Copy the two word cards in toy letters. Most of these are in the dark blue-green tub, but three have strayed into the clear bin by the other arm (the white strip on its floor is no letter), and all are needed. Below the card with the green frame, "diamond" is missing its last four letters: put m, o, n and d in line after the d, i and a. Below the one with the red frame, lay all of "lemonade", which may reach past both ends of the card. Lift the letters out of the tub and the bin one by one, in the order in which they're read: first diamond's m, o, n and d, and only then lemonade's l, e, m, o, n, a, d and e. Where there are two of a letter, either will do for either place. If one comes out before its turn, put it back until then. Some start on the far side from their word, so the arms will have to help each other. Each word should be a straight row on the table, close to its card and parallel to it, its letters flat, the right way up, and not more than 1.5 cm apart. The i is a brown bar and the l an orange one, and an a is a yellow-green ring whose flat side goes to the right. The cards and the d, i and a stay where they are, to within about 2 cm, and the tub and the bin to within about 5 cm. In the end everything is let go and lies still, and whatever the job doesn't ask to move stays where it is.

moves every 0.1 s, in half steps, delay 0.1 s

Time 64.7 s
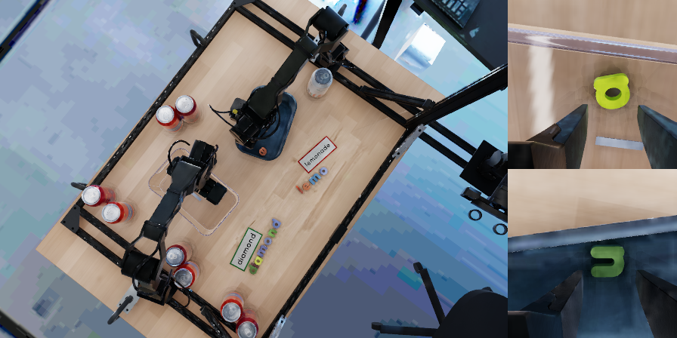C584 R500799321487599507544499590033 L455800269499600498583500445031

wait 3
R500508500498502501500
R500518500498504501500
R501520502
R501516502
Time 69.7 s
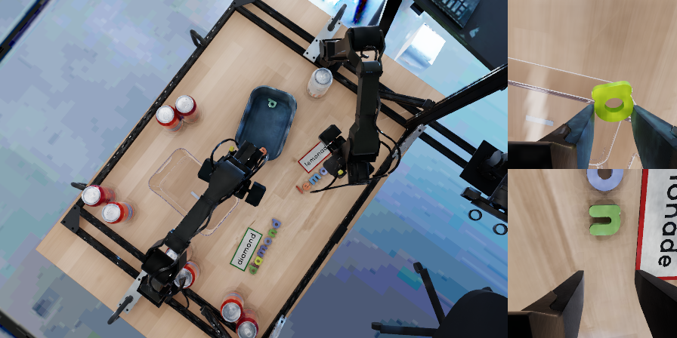C584 R568795290500600500434500575032 L486777266499600499589501455023

L634580487502482499504
L611598489500486500500
L590598492500488500490
L550580498500492500490
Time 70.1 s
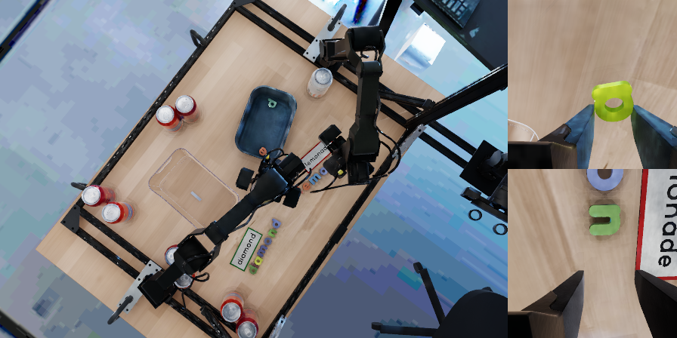C584 R568795290500600500434500575032 L509791263499600499593501464023

L526564498500496500504
L508536501500498500514
L501520502500500500510
L500504500502500499506
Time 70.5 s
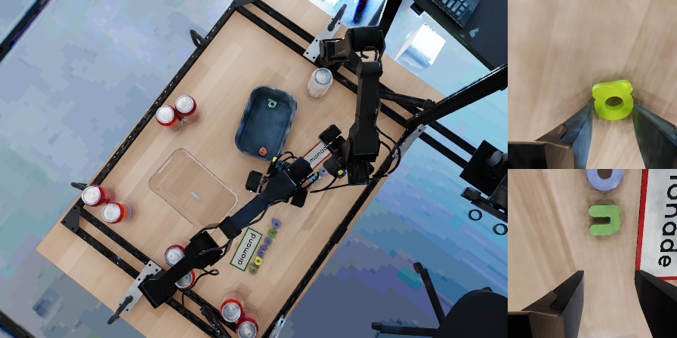C584 R568795290500600501434500575032 L515805263498600498595501467029

hold
hold
hold
hold
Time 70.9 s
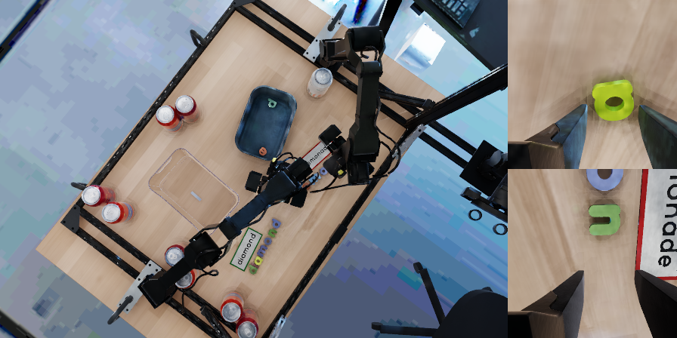C584 R568795290500600501434500575032 L515805263499600499594501467032

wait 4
L497492492498496501500
L495482484498492501500
R493500497 L487434445499470498500
R487498492 L481394412500452497500
R458500479 L471358375499432498534
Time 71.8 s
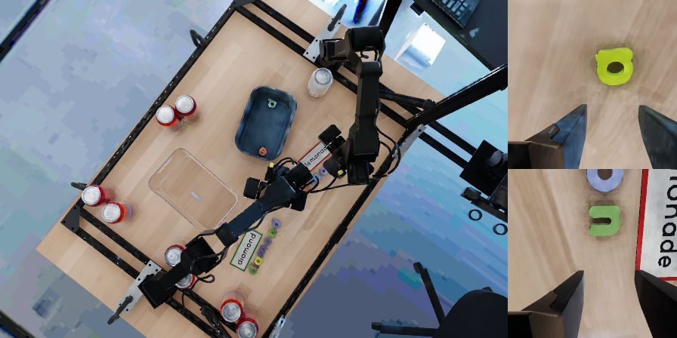C584 R567795290500600500434500575032 L514797256499600499598501480032

R429500467 L464344358499424498534
R396498452 L465372350498418497523
R380498444501498502500 L467406351498418497505
R368498440 L471456371497428500500
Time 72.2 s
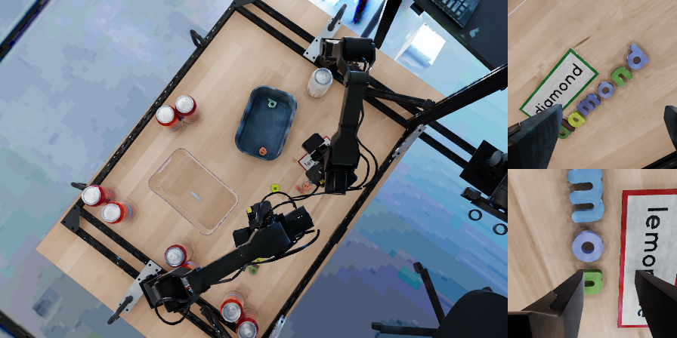C584 R552795282501600500434500575032 L508770227499600499595501532065

R368496440500498503500 L474482388499438498500
R377504443 L484498430499462498500
R381510445500498500500 L493500463499480498500
R414520459 L496500488
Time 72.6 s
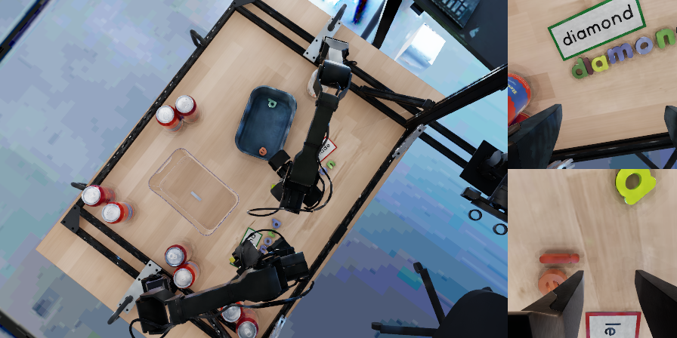C584 R527796270500600500433500575032 L504765208499600499577502564065

R441524473 L499498496
R475520489
R488510494
R498504501
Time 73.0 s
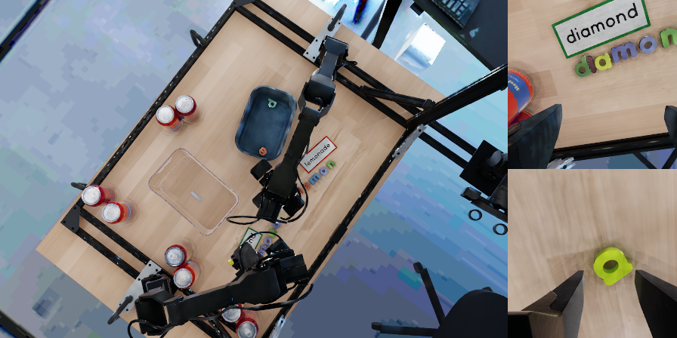C584 R516800265501600501433500574032 L504765207499600499575502566065

hold
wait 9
R498504504500502503500
R497510507500504503500
R499518506
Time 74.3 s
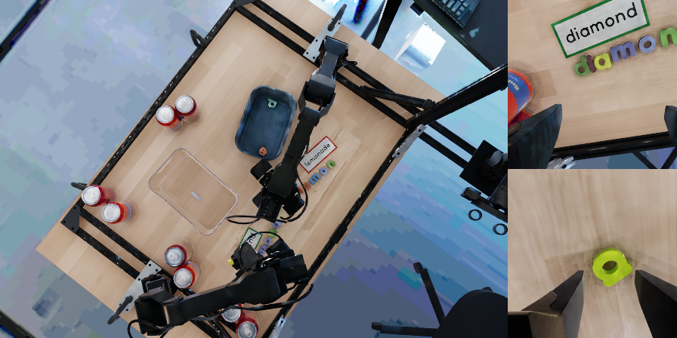C584 R516801266500600501433500574032 L504765207500600499575501566065

R500520503
R501514502
R501510502
R500504500500500500484
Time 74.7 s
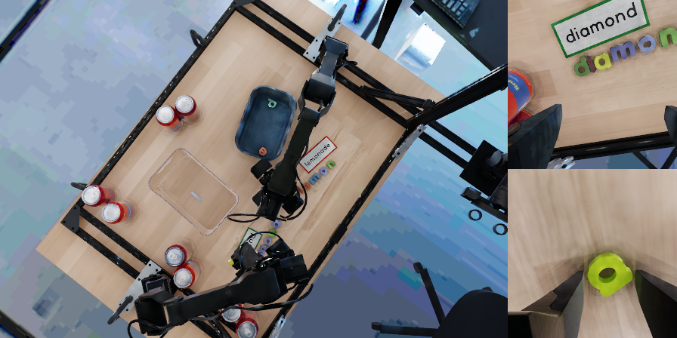C584 R516804267500600501434500575032 L504765207500600499575501566065

R500502500500500500484
R500500500500500500490
R500500500500500500490
R500500500500502500490
hold
R511492505500504500490
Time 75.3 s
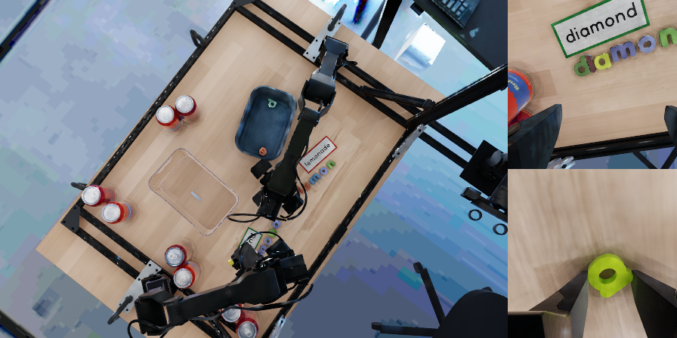C584 R516805266500600500434500575026 L504765207500600499575501566065

R519480509500506500490
R556478526502520499490
R590480539500532497490
R624494556500544497490
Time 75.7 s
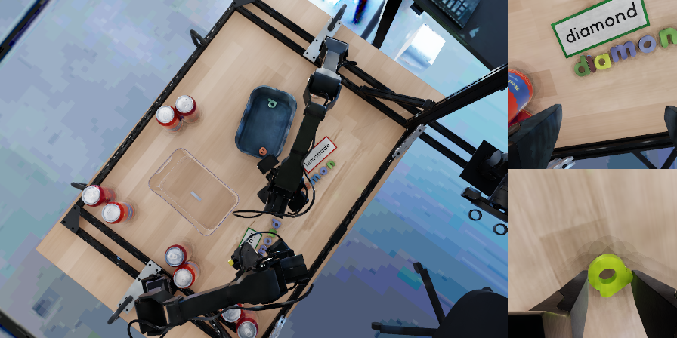C584 R523801270500600501441499581026 L504765207499600499575501566065

R641500561498552497490
R647504567499554498490
R647502564498554497490
R625502557500548497490
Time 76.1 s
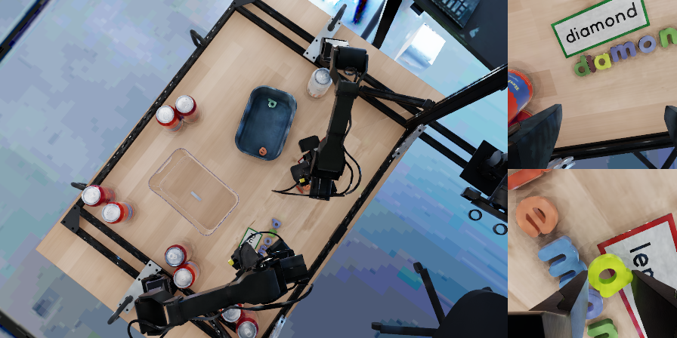C584 R551800283500600501473499596026 L504765207499600499575501566065

R607502549500540497490
R563508529499524498490
R531514512499512498490
R507518503
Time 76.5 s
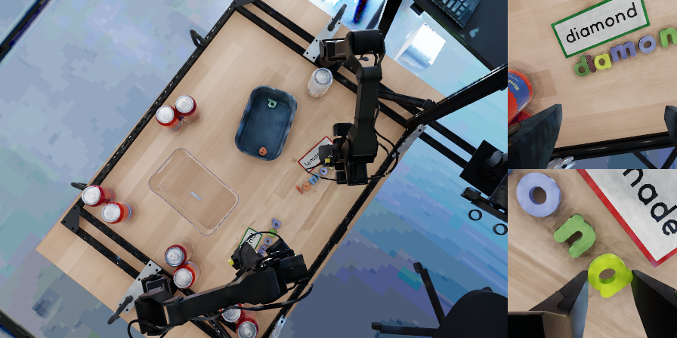C584 R569800291500600501496499600026 L504765207499600499575501566065

R503520500
R501516502501500502514
R501510502501500502509
R501504502500500500506
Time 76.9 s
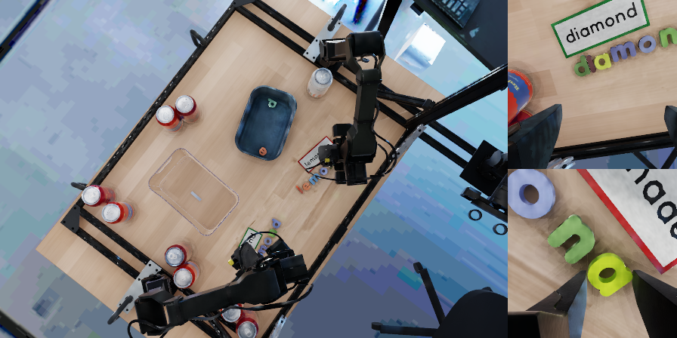C584 R569804292500600501497499600032 L504765207499600499575501566065

hold
hold
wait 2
R494488505500496500500
R487476509500492500500
